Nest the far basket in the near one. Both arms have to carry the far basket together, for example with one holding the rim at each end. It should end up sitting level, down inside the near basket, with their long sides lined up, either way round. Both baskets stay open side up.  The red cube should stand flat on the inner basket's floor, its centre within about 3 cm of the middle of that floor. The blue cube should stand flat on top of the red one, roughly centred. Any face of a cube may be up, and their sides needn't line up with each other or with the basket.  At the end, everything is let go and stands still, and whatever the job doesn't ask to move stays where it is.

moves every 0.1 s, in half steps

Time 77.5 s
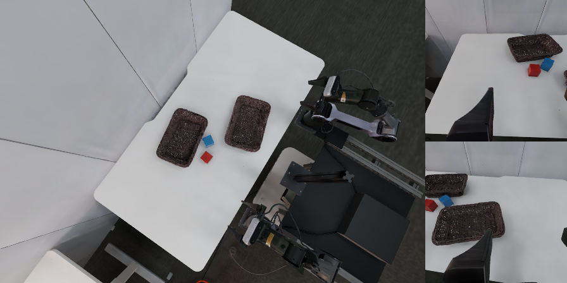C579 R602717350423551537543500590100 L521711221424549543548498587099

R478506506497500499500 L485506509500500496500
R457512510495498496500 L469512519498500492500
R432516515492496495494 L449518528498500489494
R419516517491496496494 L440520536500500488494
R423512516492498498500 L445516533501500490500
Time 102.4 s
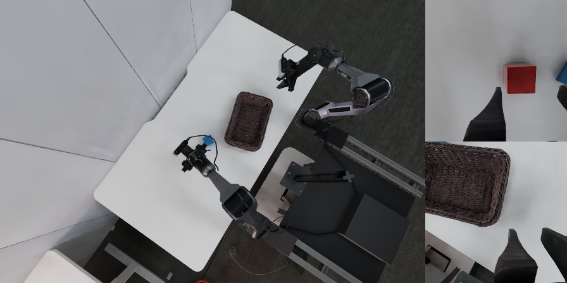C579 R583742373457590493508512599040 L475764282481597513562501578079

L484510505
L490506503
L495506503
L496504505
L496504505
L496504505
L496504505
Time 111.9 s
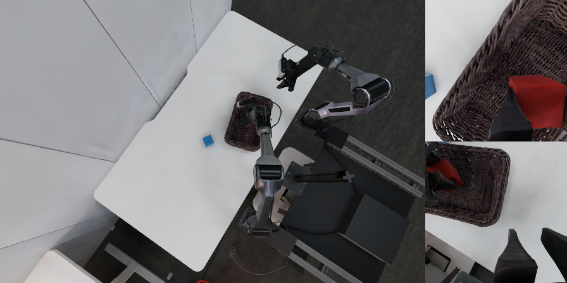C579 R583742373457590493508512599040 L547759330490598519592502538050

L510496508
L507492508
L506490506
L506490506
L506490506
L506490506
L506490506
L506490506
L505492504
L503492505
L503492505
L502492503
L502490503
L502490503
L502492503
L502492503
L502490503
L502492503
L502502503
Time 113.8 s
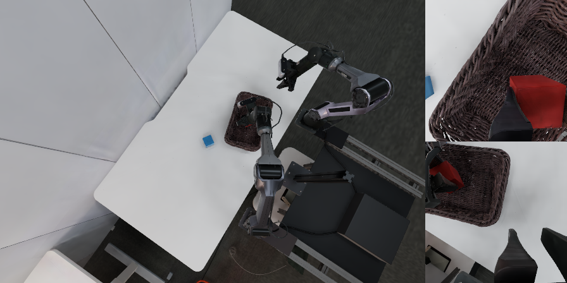C579 R583742373457590493508512599040 L547760330490598520593501538050

L502512503
L502514503
L501518502
L501520502
L502520499
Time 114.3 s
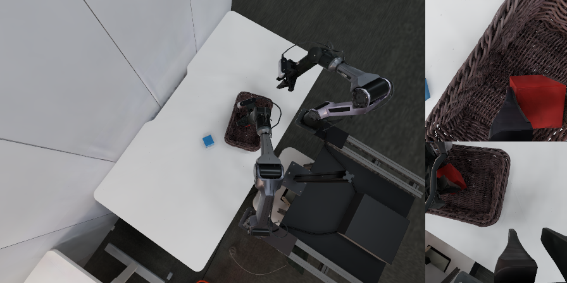C579 R583742373457590493508512599040 L548763331491597521593501537050

L502518499
L500516500
L500516500
L500514500
L500510500
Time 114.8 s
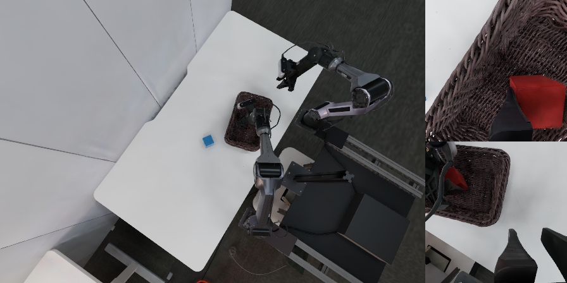C579 R583742373457590493508512599040 L548765331491597521593501537050

L500506500
L499506498
L499506498
L499506498
L499506498
L499506498
L499506498
L499506498
L499506498
L499504498
L501504497
L499504498
L499504498498500501528
L501504497498500501528
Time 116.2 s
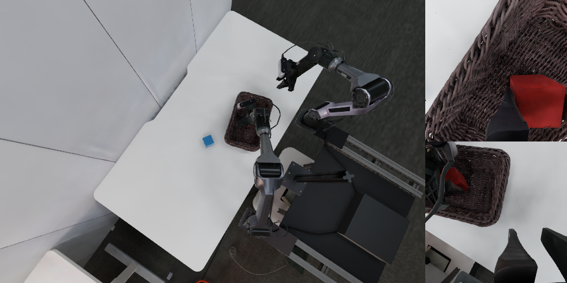C579 R583742373457590493508512599040 L548766331491597521593501537064

L501504497498500501523
hold
L502494499
L500494500
L500494500
L502464499
L502434499
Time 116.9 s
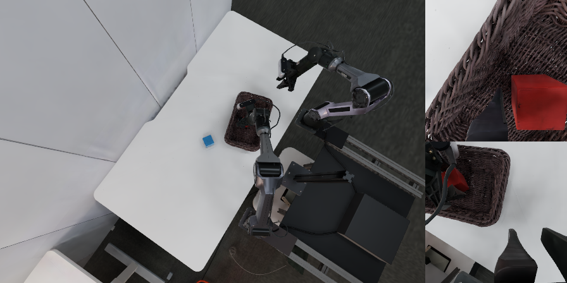C579 R583742373457590493508512599040 L548766331490597520593501538077

L500438500
L501422497506502499500
L501414495509502499500
L501404490512502500500
R496500498502498499500 L500406472509500499500
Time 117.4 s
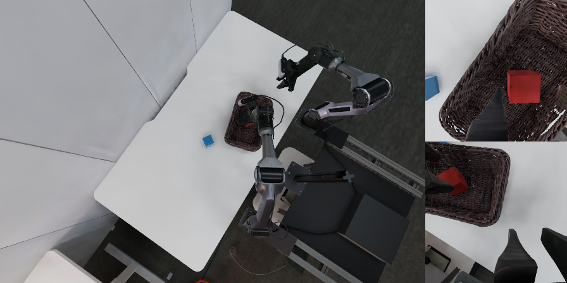C579 R583742373457590493508512599040 L547751331490596525592500538077

R491502494 L499412456506500499500
R490502492 L499424452504500500500
R469504476503496501509 L496444447
R449506463504494500509 L496460444504500500500
R436508452503492498505 L494470440504500500500
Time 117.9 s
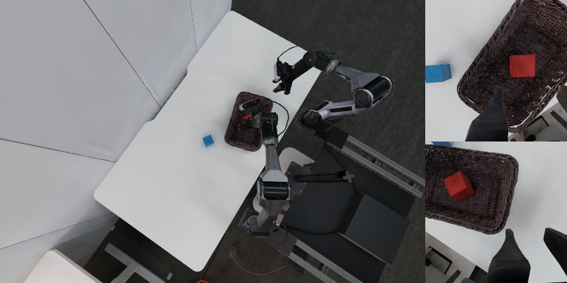C579 R578742370457590492506512599048 L547740322490596527592499538077

R457506468 L494478464506498499500
R455508469503496498508 L493482465509498499500
R448508464506494499508 L491486459512498500500
R435508455506492499500 L489488448512498500500
R453502472506494499500 L490486464509498499500
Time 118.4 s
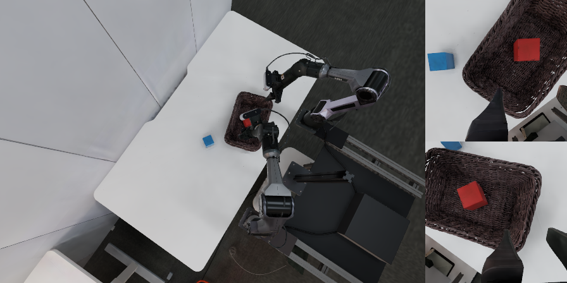C579 R567745359460591491502511599055 L547738310491595531592497538077

R448500473507494500508 L490488464509498499500
R440500466507492500508 L490488457509498499500
R427502457507490500500 L489490448512496500500
R448500473505492501500 L490490464509498499500
R447498471505492501508 L490490464509498499500
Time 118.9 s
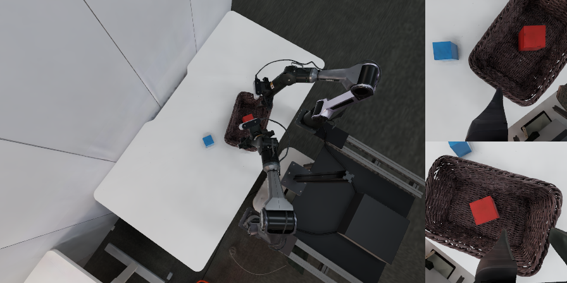C579 R556747352462592490497509600064 L546738301491593535592495539077

R439500465507490500508 L490490457509498499500
R426500456507488500505 L491492447512498500500
R447498471507492503500 L493490465509498499500
R446498469507490503508 L490492464509498499500
R438498463507488500508 L490490457509498499500
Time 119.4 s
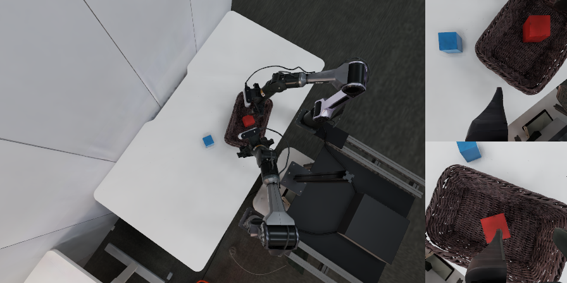C579 R546748344465593490490507599076 L545737292491592539592493539077

R427500453507486500500 L490492445509498499500
R425500450507486500500 L491494442509498499500
R428502448507486500500 L491496442509498499500
R428502448506486499500 L491498442509498499500
R430502446506486499500 L492506449509500499500
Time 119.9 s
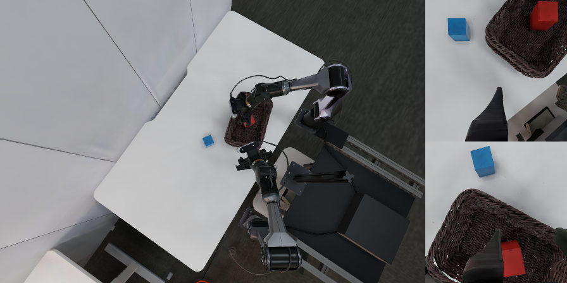C579 R530750334466594490482504598078 L543738280490590543591491540077

R431502448505486497500 L493512453507500500500
R433502447505486497500 L493516458507500500500
R433502447507486496500 L495510473506500499500
R433500447508486498500 L498500489
R433500447506486499500 L500494500
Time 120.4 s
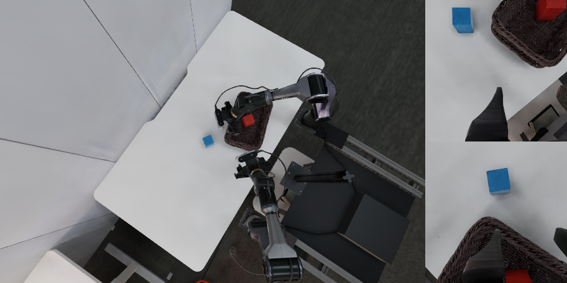C579 R515752323470595490473502596078 L542741273490589545591490540077

R433502447506486499500 L501492502
R433504447506486499500 L501494502
R436504448506488499500 L500494500
R443514453506488499500 L501494502
R452520459503490498500 L500496500
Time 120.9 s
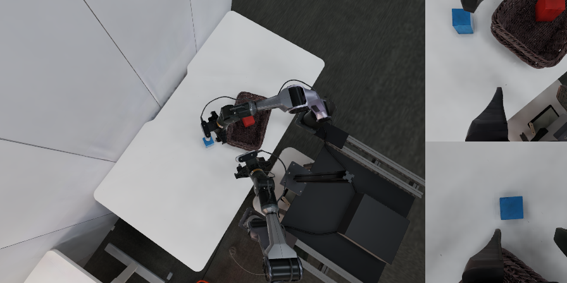C579 R502755314472595489466501594078 L542741273490589545591490540077

R460522468503492498500 L500496500
R468518475504492500500 L500496500
R480508482503494501500 L501494502
R487508487503494501500 L501494502
R490508492504496502500 L500496500
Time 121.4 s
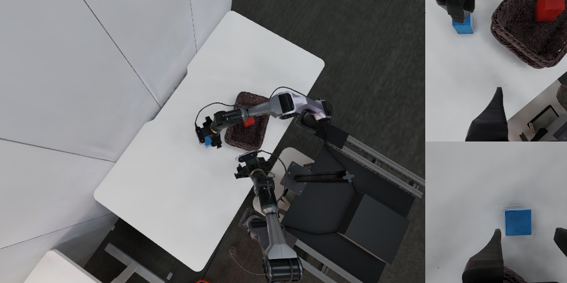C579 R496762309474596489463501593078 L542741273490589545591490540077

R493510492504496502500 L500496500
R492508491504496502500 L500496500
R489506493502496503500
R487504494503496505500
R487502494503494505500
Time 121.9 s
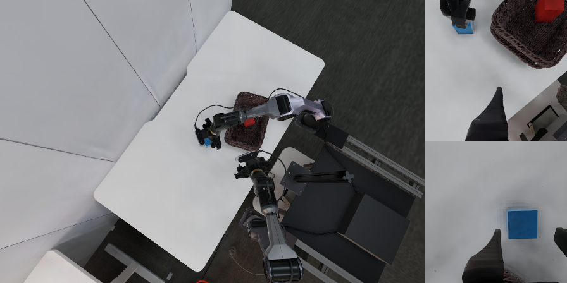C579 R496766309476597489463501593078 L542740273490588546591490540077

R487498494501494506500
R487492494502496508500
R488488496502496508500
R490486495501496506500
R492488495503496505500
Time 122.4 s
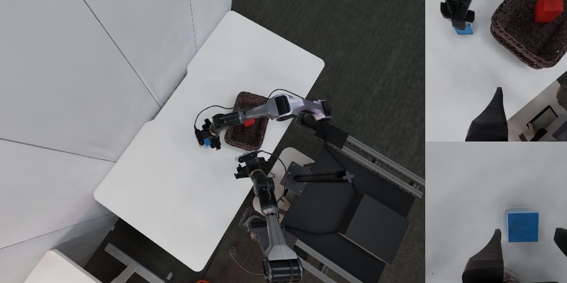C579 R495767308476596489462501592078 L542740273491588546591489540077

R492488495503496505500
R492488495503496505500
R493488497503496505500
R493488497503498505500
R492486498503498505500
R493486497503498505500
R492488495503496505500
R492488495501496506500
R493486497500496504500
R492510498
R490530499
R491528501
R494534501504498502500
R493530504
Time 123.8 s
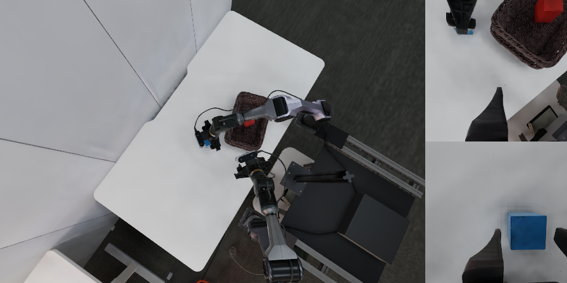C579 R495773308476596489461500592078 L542740273491588546591489540077

R492528502
R492524502
R493514504
R491510505
R491508505
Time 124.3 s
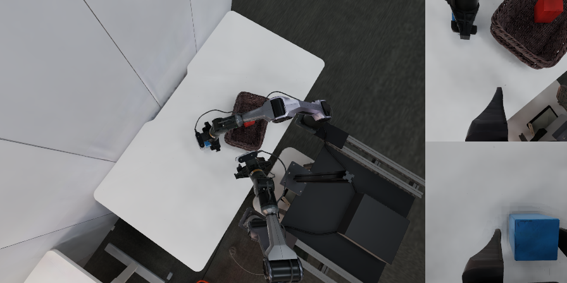C579 R495779308476596489461500592078 L542740273491588546591489540077

R493510504
R493512504
R493512504
R493506504
R493500504502500503460
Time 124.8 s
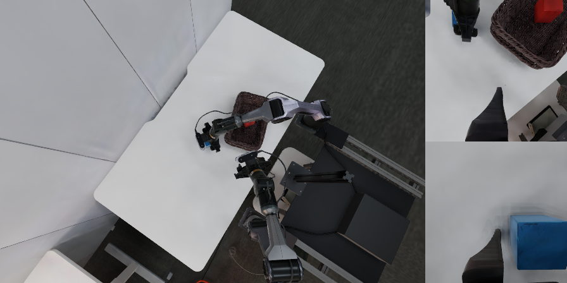C579 R495782308476596489461500592071 L542740273491588546591489540077

R493496504502498503460
R493494504502498503460
R493494504502498503460
R493494504502498503460
R493494504502498503460
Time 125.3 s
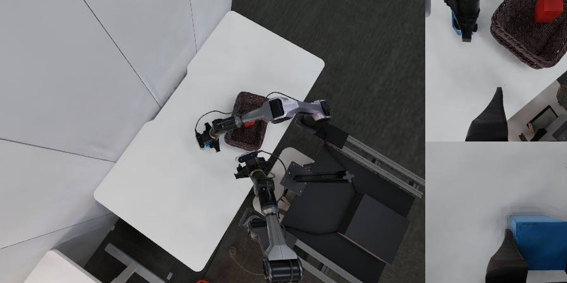C579 R495782308476596489461500592050 L542740273491588546591489540077

R493494504
R493494504
R495494503
R494494501
R494494501
R494494501
R497494502
R497494502
R497496502
R497496502
R497494502
R497494499
R497496499
R498466501
R498436501
R504396502
R507362503
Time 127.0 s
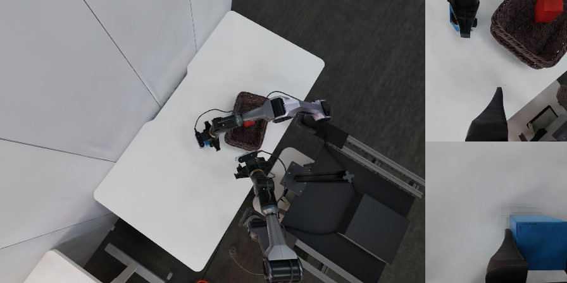C579 R495775309476597490460500592050 L542740273491588546591489540077

R517348508498500508490
R531350512497502511490
R556374522499500505490
R578398532
R589438539501500495490
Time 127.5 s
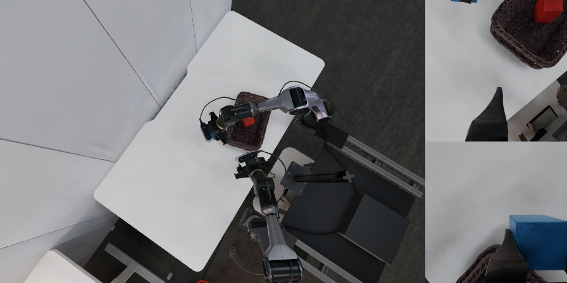C579 R503749313472595490460498592050 L542740273491588546591489540077

R589466539500500493490
R583482536
R576486533
R574486533
R573486531
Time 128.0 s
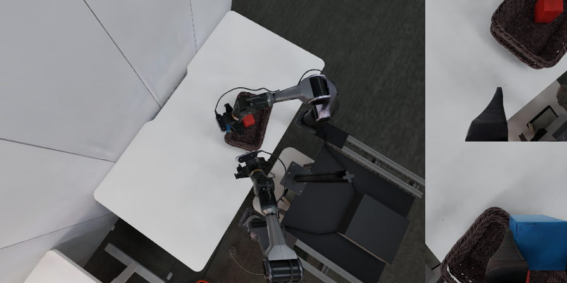C579 R521747322476597491460499592050 L542740273491588546591489540077

R573488531
R574490530
R573490531
R568492527498500504490
R558492523
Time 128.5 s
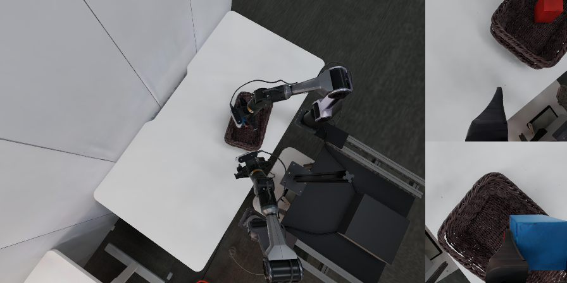C579 R536746329476597491460499592050 L542740273491588546591489540077

R546494519
R536494513
R526494508
R521498504
R518500503
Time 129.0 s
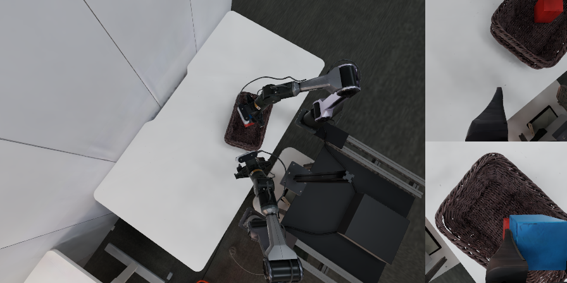C579 R543747333475596491460499591050 L542740273491588546591489540077

R515500502
R514500501
R513500502
R513500502
R512498500
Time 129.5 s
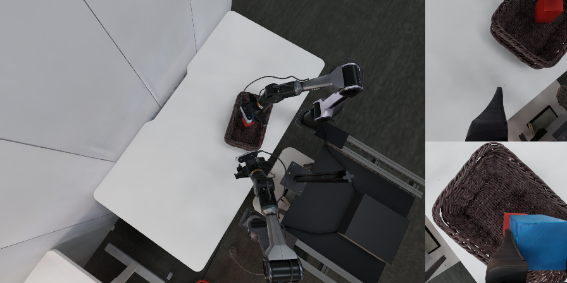C579 R547748334475596490459499591050 L542740273491588546591489540077

R506496499
R502494496
R500494496
R501494495
R501492495
R501492495
R500492496
R501494495
R501494495
R501494495
R501492495
R500492496
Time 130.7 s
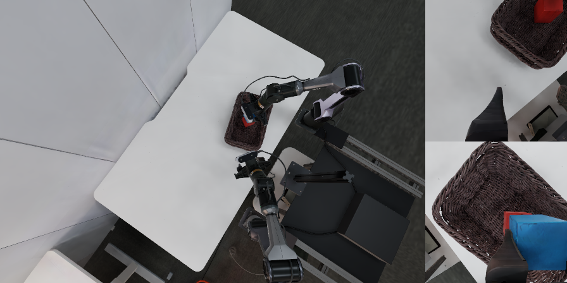C579 R547748334475596490460499591050 L542740273491588546591489540077

R500494496
R501496497
R501496497
R501496497
R501496497
R501496497
R499496498
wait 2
